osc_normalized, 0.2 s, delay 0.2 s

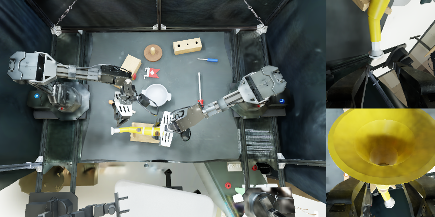R -173 23 103, -6 50 -87, -98 11 13, 40. L -133 184 182, -62 28 -73, -78 -34 53, 38. Camera -266 -8 1058, 21 -1 -98, -1 -100 1

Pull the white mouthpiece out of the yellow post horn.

[-0.004, -0.002, -0.002, -0.007, 0.008, 0.010, 1.00, -0.008, 0.002, -0.028, 0.000, 0.000, 0.000, -0.22]
